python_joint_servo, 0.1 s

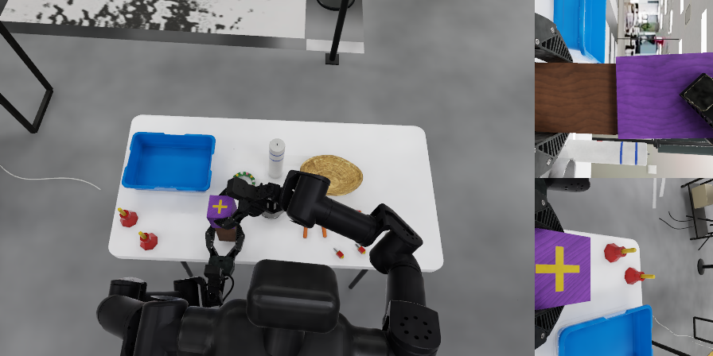R joints -57 -16 63 -109 -40 63 26, 372 207 227, -1 72 -70, 100 2 1, 73. L joints 163 135 92 -81 18 -52 75, 377 197 90, 100 3 1, 3 -100 1, 73. Camera -26 35 1298, 44 3 -90, 9 -100 1
right.servo_j([-0.986, -0.284, 1.103, -1.896, -0.706, 1.093, 0.459])
right.gripper.move(0.073)
left.servo_j([2.847, 2.353, 1.611, -1.410, 0.318, -0.903, 1.313])
left.gripper.move(0.073)

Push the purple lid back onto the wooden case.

right.servo_j([-0.994, -0.292, 1.091, -1.912, -0.718, 1.107, 0.462])
right.gripper.move(0.060)
left.gripper.move(0.074)
